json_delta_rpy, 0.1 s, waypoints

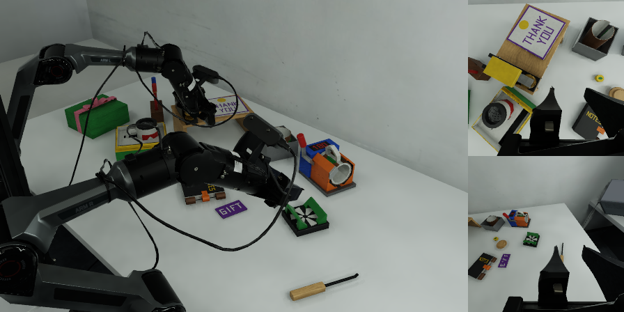R 243 -360 265, 81 -20 -55, -23 -97 1, 46. L 464 101 138, 46 6 -89, 2 -100 -5, 57. Camera -274 -748 738, 60 59 -54, 70 -71 -1

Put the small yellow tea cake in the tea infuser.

{"right": {"position": {"x": -0.5, "y": -0.5, "z": 0.7}, "rotation": {"roll": 0.1, "pitch": 0.6, "yaw": -0.1}, "grip": 0.47}, "left": {"position": {"x": 22.7, "y": -94.2, "z": -42.2}, "rotation": {"roll": -2.1, "pitch": -1.2, "yaw": -24.4}, "grip": 0.49}}
